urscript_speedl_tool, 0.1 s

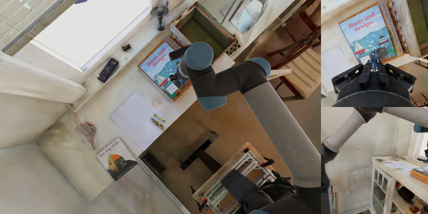R 95 677 187, -4 100 7, 93 1 37, 14. Camera 1227, 0 100 6, 100 0 0

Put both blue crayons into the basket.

speedl(in_tool([0.115, 0.254, -0.040, -0.02, 0.07, -0.26]), a=5)
rq_move(254)
